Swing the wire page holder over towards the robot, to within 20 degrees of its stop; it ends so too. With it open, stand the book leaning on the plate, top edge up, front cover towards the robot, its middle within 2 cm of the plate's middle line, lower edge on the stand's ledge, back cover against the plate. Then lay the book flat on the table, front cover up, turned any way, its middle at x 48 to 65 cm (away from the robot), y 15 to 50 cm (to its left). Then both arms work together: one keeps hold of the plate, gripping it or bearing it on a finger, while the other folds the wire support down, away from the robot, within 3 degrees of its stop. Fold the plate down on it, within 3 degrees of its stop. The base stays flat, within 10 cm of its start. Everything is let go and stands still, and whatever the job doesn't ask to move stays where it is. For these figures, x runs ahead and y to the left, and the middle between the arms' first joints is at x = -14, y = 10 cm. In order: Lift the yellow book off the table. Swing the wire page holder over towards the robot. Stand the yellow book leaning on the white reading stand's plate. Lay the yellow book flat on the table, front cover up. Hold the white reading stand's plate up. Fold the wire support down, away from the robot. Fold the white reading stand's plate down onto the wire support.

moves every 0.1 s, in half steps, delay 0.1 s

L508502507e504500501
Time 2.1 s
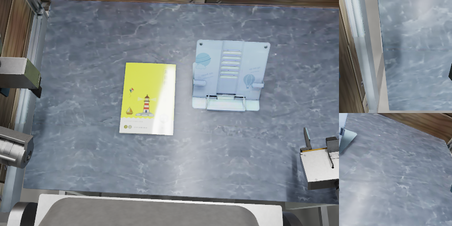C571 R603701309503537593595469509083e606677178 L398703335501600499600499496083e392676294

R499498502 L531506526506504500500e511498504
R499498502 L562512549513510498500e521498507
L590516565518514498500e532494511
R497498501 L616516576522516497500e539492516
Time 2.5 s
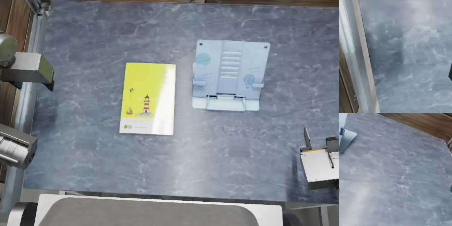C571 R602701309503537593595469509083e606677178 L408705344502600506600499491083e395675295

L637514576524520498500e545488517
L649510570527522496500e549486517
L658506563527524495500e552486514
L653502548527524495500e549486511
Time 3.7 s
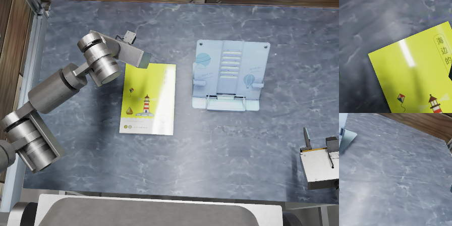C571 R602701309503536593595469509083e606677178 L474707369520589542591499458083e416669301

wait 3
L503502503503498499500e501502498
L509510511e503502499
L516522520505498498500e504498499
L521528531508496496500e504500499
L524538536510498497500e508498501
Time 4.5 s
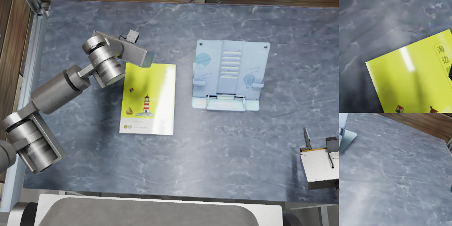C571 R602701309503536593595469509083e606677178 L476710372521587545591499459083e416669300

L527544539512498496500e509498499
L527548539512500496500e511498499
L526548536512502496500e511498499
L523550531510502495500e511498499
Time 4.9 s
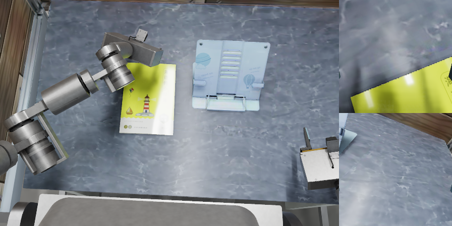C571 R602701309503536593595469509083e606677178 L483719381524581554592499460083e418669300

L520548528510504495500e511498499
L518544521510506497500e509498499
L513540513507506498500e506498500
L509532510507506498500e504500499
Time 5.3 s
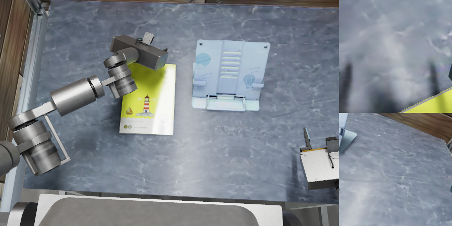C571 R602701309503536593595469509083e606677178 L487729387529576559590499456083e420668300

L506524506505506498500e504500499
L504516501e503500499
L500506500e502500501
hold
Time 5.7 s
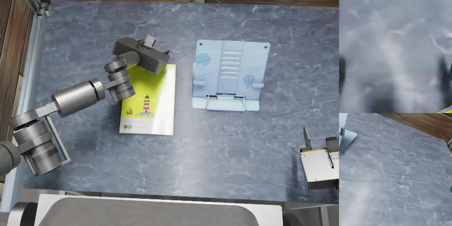C571 R602701309503536593595469509083e606677178 L488734388532573560589499454083e421668300

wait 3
L500502500
L500504500
L500504500
L500504500e510508489
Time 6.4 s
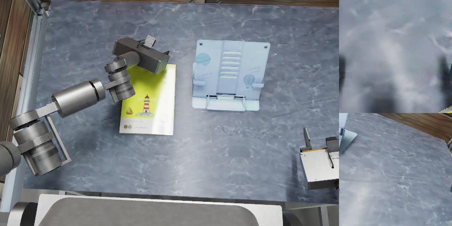C571 R602701309503536593595469509083e606677178 L488734388532573560589500453083e422668300

L500506500e511510487
L503506499
L500504500
L500504500
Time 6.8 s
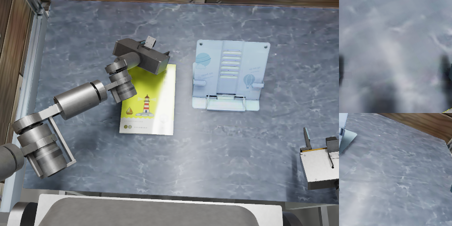C571 R602701309503536593595469509083e606677178 L489735388532573560589499454083e423669299

L500504500
L500504500
L500506500
L500504500
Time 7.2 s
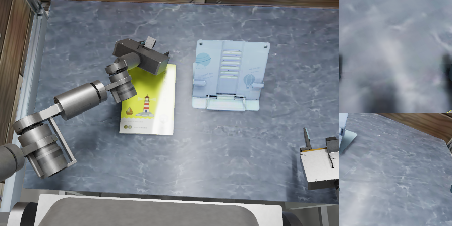C571 R602701309503536593595469509083e606677178 L489736388532573560588500453083e423669299

L500504500
L500500500
L500500500
hold
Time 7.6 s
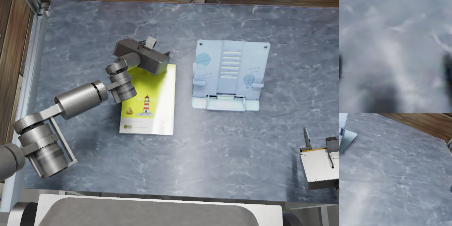C571 R602701309503536593595469509083e606677178 L489736389532573560588500453083e424669299

L501500498
L499498497
hold
hold
hold
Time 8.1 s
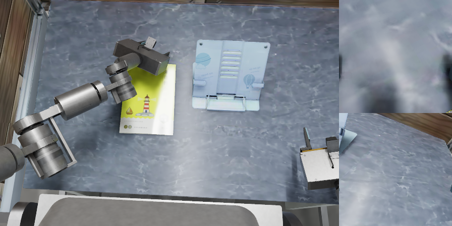C571 R602701309503536593595469509083e606677178 L489736388532573560588500453083e423669298

hold
L499498496
L498496493
L499498485497498501500
L499500478495498502500
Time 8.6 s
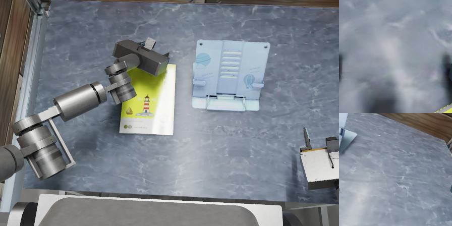C571 R602701309503536593595469509083e606677178 L488736387531574560589499454083e422670298

L500500477495498502500
L498500476494496504500
L500502477492496504500
L500500477493496502500
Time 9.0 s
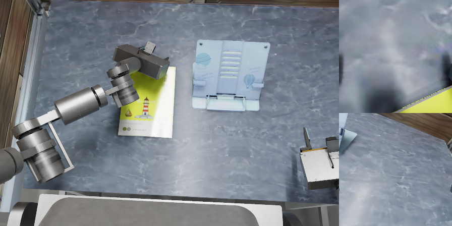C571 R602701309503536593595469509083e606677178 L488735382528577557590499457083e422672296

L500500477495498502500
L500502477492498504500
L498500476492496504500
L500500477495498502500e508510488
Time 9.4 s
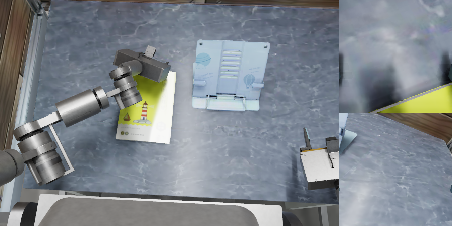C571 R602701309503536593595469509083e606677178 L487735377525581554592499460083e422673295

L500502477495498502500
L500502477492496504500
L498502476492496504500
L500500477495498502500
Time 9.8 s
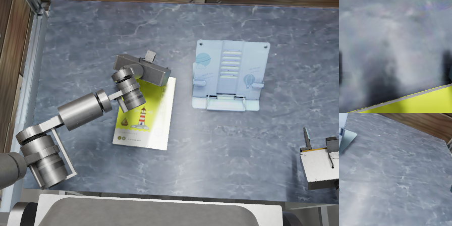C571 R602701309503536593595469509083e606677178 L487736372521584550593499463083e424674293

L500500477493498502500
L500500477492496504500
L498500476494496504500
L498500476493498502500
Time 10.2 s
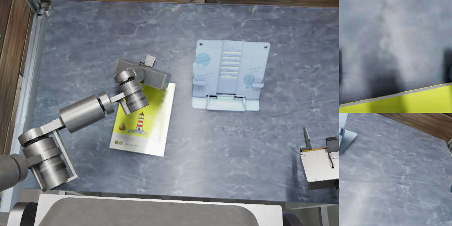C571 R602701309503536593595469509083e606677178 L486736367517587546594500466083e425675292

L497502478493498502500
L495502477493498502500
L498500476493498502500
L497500478495498502500
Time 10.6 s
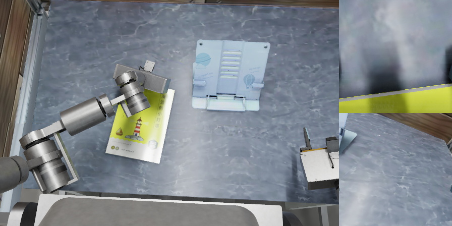C571 R602701309503536593595469509083e606677178 L485737361515590542595500468083e425676291

L497500478493498502500
L495500477493498502500
L495500477493498502500
L498502476493498502500
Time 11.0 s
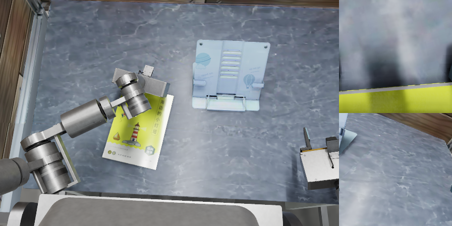C571 R602701309503536593595469509083e606677178 L484737356512592537595500470083e426676290

L497500478495498502500
L495500477493498502500
L495500477493500502500
L493500478
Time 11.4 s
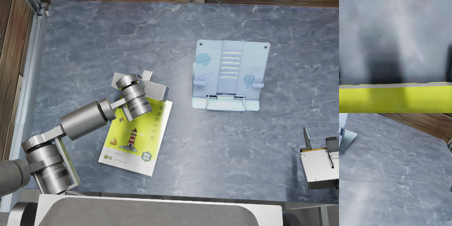C571 R602701309503536593595469509083e606677178 L482737351510594532596500471083e426677289

L490502480497500501500
L490502480496500501500e487504500
L493500478496500501500e487504500
L490500480497500501500
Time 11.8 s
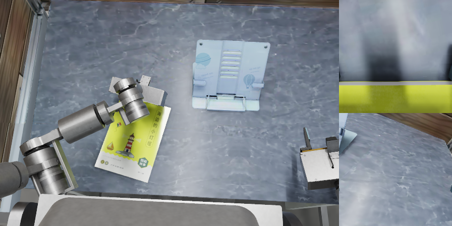C571 R602701309503536593595469509083e606677178 L481737346509595529596499471083e424679288

L490500480496500501500
L491500478495500502500
L493500478
L490502480496502501500
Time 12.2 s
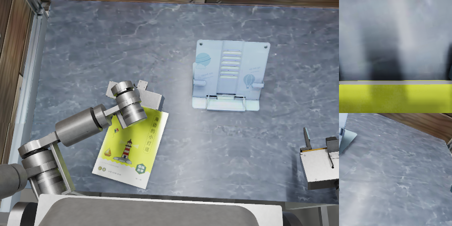C571 R602701309503536593595469509083e606677178 L479737342508596527596500472083e423680286

L490502480
L490500480496500501500
L491502478
L490500480497500501500
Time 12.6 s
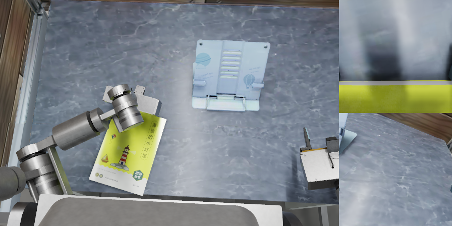C571 R602701309503536593595469509083e606677178 L476738337508597523596499471083e421682285

L491500478
L491500478
L491502478497500501500
L490502480
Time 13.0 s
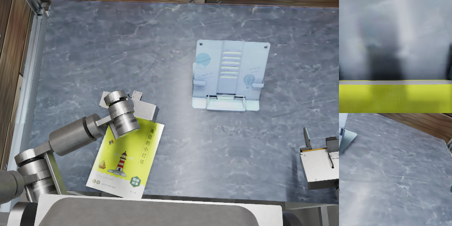C571 R602701309503536593595469509083e606677178 L474738332507597522596500471083e419685282

L490500480497500501500
L491500478e501512479
L492500480498502499500e501512477
L491502478
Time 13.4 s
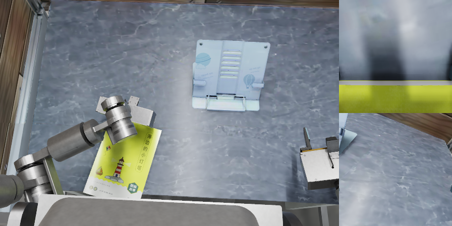C571 R602701309503536593595469509083e606677178 L472738328506598520596500472083e419687279

L491502478497500501500
L491502478
L491500478497500501500
L491500478
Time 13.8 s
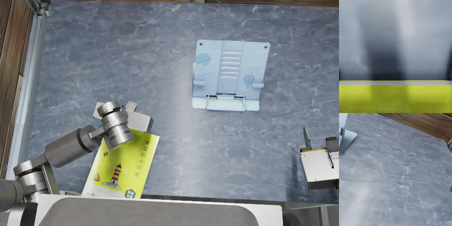C571 R602701309503536593595469509083e606677178 L470738323506598519596500471083e418689276

L490500480498500499500
L491502478496500501500
L494502487e506506483
L501488504e513500494
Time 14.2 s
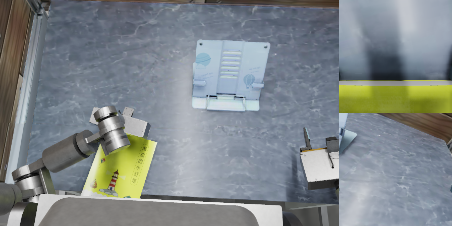C571 R602701309503536593595469509083e606677178 L468738319505598517596500471083e417690274

L507474511
L505450510
L501432504
L503458503
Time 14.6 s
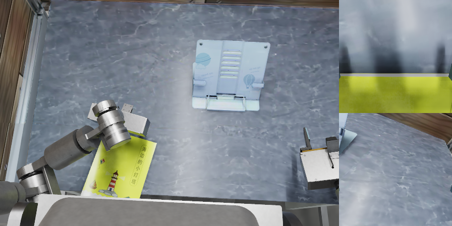C571 R602701309503536593595469509083e606677178 L468731320504599516596501472083e420689275

L504490501
hold
hold
L503500503503500499500e499502497
L511502506504498493500e498504493
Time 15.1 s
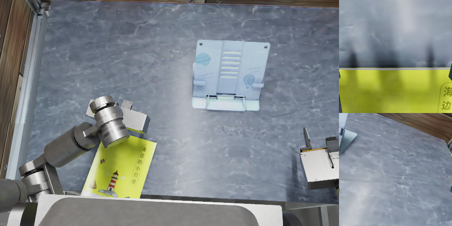C571 R602701309503536593595469509083e606677178 L469727320505599516596500472083e421688276

L519504506506494489500e497508484
L526506511510490484500e498512476
L533506515513486479500e496516467
L537502517516484478500e497518461
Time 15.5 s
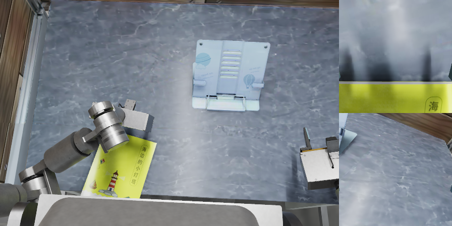C571 R602701309503536593595469509083e606677178 L474728323514596524597492477083e421690272

L540498520517482474500e496518456
L541492522519482469500e494520449
L538482524522482467500e494520443
L533474522522480467500e495518439
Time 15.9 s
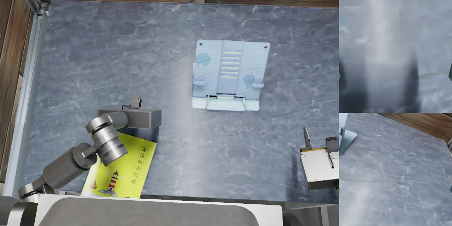C571 R602701309503536593595469509083e606677178 L483726328530586541595473488083e420694262

L531464519524480466500e495516435
L525456515526482467500e494514432
L520448511527486465500e492510430
L515442505526486467500e493508428
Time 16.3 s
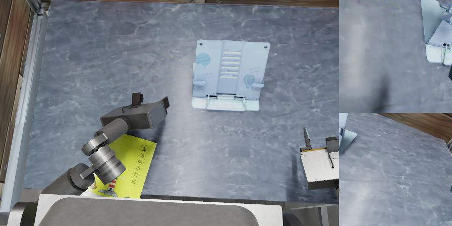C571 R602701309503536593595469509083e606677178 L490716333544565562586449493083e419697248

L510434497526488467500e495504428
L506428489527492469500e493500428
L504426482527494471500e494496430
L505424474526498473500e496494433
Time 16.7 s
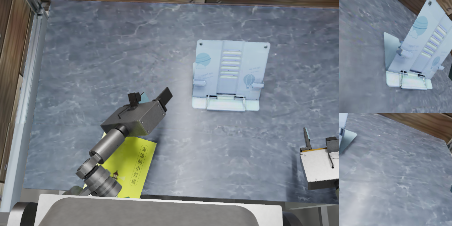C571 R602701309503536593595469509083e606677178 L492700333552537577571431486083e417697232

L503428465523500476500e495490435
L505432460522502480500e495488439
L504438459521504482500e495488446
L504444459518506485500e494486449
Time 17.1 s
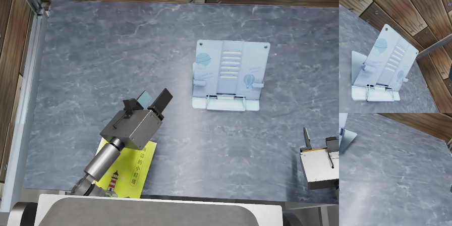C571 R602701309503536593595469509083e606677178 L493683325557512581557423471083e416695219

L505450460515506488500e498486457
L505458461512506489500e496488463
L505468468511506493500e495490471
L503478478508504496500e498492480
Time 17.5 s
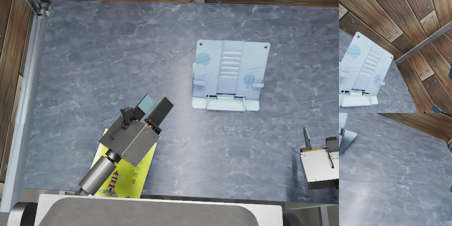C571 R602701309503536593595469509083e606677178 L495672317561497579549422460083e415693210

L502490488e500496487
L499498496e499498496
hold
hold
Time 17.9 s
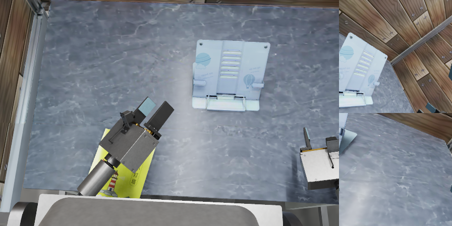C571 R602701309503536593595469509083e606677178 L495670315562495578547423457083e415692207

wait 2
L502510494499502497500e501496490
L501538477491506495500e493488470
L499574453480510495500e481478449
L493600428473512493500e471466431
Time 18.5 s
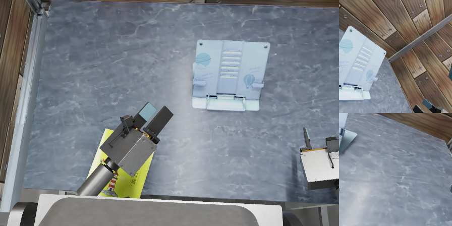C571 R602701309503536593595469509083e606677178 L495675311565496576543419460083e414690203

L481616407465512486500e465454418
L462624388460508482500e457438409
L442616374460502482500e459422404
L421604367458494481500e456410407
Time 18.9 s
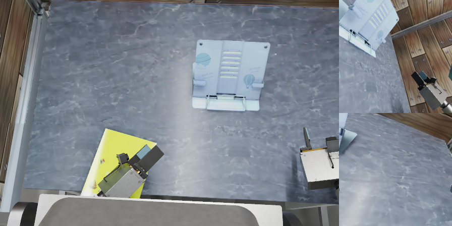C571 R602701309503536593595469509083e606677178 L489699290570507571530407479083e406679186

L399590364459486484500e455400415
L384572369462480487500e457396428
L377554378467476491500e461398440
L381538391473476497500e467406455
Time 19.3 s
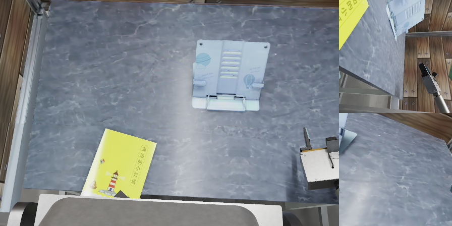C571 R602701309503536593595469509083e606677178 L466716262563519575517402510083e397658169

L393524411478480501500e473418468
L417512434486484504500e479438480
L450506460492490504500e487464489
L482502483e495486496
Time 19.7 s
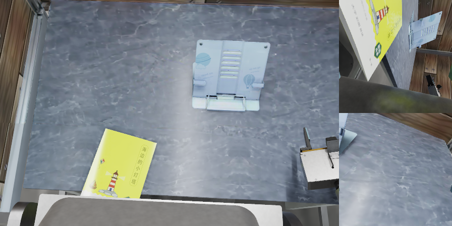C571 R602701309503536593595469509083e606677178 L445721245551530581515404525083e392643162

hold
hold
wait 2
L499512504505496498492
L496522507510492495492
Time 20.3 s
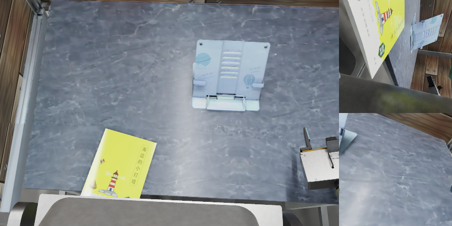C571 R602701309503536593595469509083e606677178 L444721244550530581515404526081e391643162

L494524511510492495500
L495524509510492495491
L496524511513492494492
L497524509512492496500
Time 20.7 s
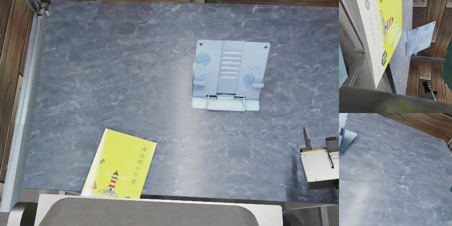C571 R602701309503536593595469509083e606677178 L443726245546521586509402519071e394651165

L495524509510492495491
L495526509511492493491
L497524509512492496500
L496524511512492496491
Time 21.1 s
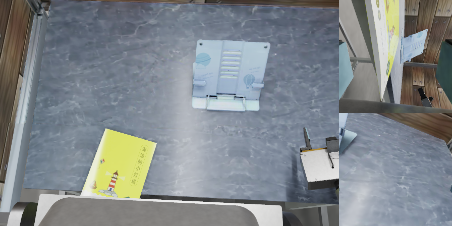C571 R602701309503536593595469509083e606677178 L442732247541511591504401510062e397662171

L495524513513490494491
L497518514510492495500
L502516518506496496492
L505514523506496496492
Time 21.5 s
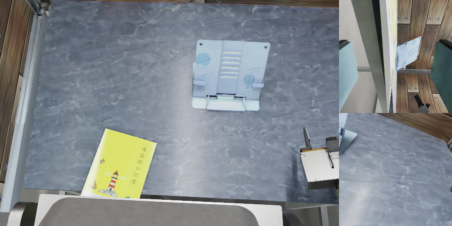C571 R602701309503536593595469509083e606677178 L441736249535502594500400503053e400672179

L503510516
L505504516502500501493e492512512
L509502524502500501493e489508509
L509500524
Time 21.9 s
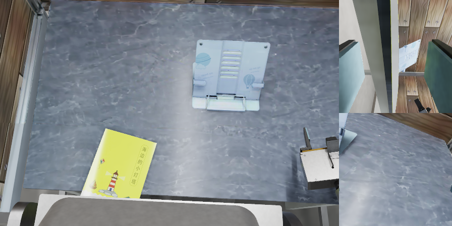C571 R602701309503536593595469509083e606677178 L442738253534500594499400501044e401676183

L509500524500500500493
L509500524500500500493
L509498524
L509498524500500500493
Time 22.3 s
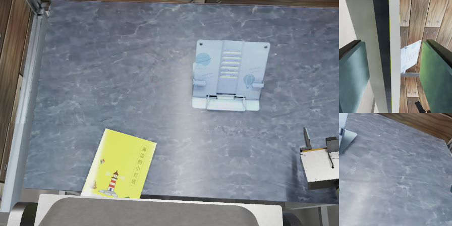C571 R602701309503536593595469509083e606677178 L443738258534500594499400500037e401677184

L508500526500498500494
L509500524e491508508
L504498512e487506506
hold
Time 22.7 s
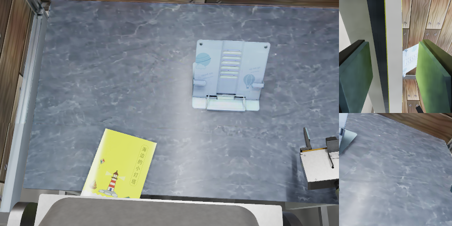C571 R602701309503536593595469509083e606677178 L445738264533500594499400500032e401678185

L500500500500502500468
L502500501500500500468
L500500500500500500484
L500500500500500500495
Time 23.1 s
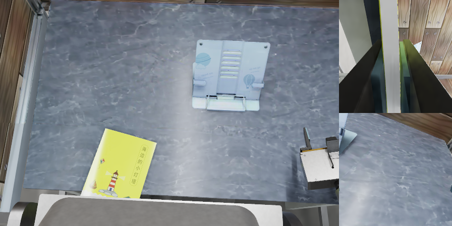C571 R602701309503536593595469509083e606677178 L445738264533500594500400500007e400678185

L500500500500500500494
L500500500500500500494
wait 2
L500484500
L500466500
L500450506
L501438511
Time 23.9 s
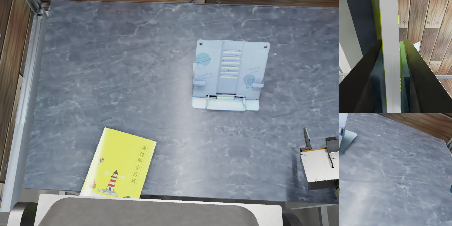C571 R602701309503536593595469509083e606677178 L445733264533500594500400501007e400675181

L499424516
L499416523
L500414525
L500416525
